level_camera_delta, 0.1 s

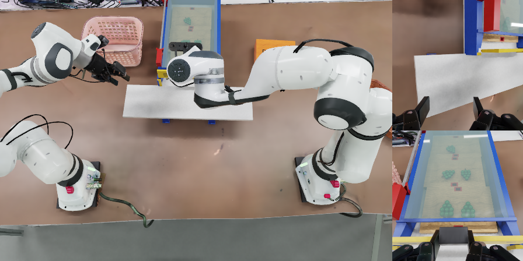R -48 1000 684, 2 82 57, 100 0 -4, 41. L -315 1000 627, 53 85 -2, 85 -53 -3, 66. Camera 1267, -1 93 38, 100 1 0

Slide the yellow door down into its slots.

R500513501500500500460 L500500500500500500499
